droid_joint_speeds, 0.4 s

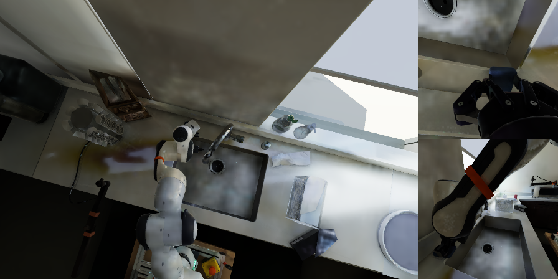R joints 18 39 -5 -100 4 153 -2, 698 173 27, 21 5 -98, -21 98 1, 51. Camera 449 -28 1356, 19 5 -98, 27 -96 0

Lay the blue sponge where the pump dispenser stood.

[0.00, 0.00, 0.00, 0.00, 0.00, 0.01, 0.00, 0.79]
